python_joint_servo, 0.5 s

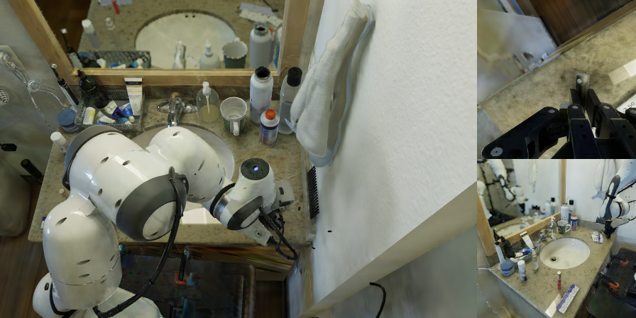R joints -18 22 -25 -146 0 168 -12, 305 -343 30, -9 -14 -99, 50 85 -17, 12. Camera -65 -288 1186, 46 4 -89, 7 -100 -1
arm.servo_j([-0.314, 0.379, -0.437, -2.543, 0.004, 2.926, -0.212])
arm.gripper.move(0.012)

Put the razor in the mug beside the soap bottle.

arm.servo_j([-0.248, 0.289, -0.515, -2.569, -0.067, 2.862, -0.172])
arm.gripper.move(0.000)
